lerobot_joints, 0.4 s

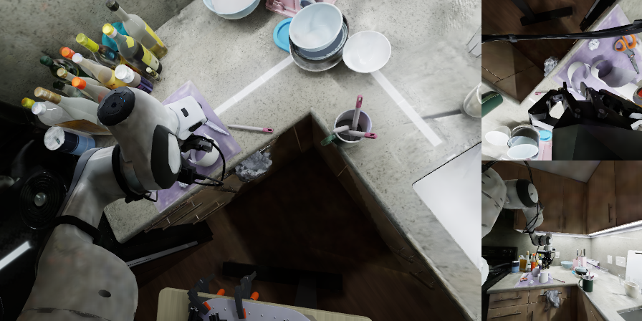R joints 2 14 8 -114 -2 129 23, 591 103 156, 0 0 -100, 20 98 0, 38. Camera 450 -201 852, 14 26 -96, 3 -97 -26
{"j1.pos": 2.0, "j2.pos": 14.0, "j3.pos": 8.2, "j4.pos": -114.1, "j5.pos": -1.8, "j6.pos": 129.0, "j7.pos": 23.3, "grip.pos": 43}

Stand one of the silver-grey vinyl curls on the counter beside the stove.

{"j1.pos": 2.3, "j2.pos": 17.9, "j3.pos": 8.0, "j4.pos": -115.5, "j5.pos": -2.6, "j6.pos": 133.9, "j7.pos": 25.9, "grip.pos": 43}
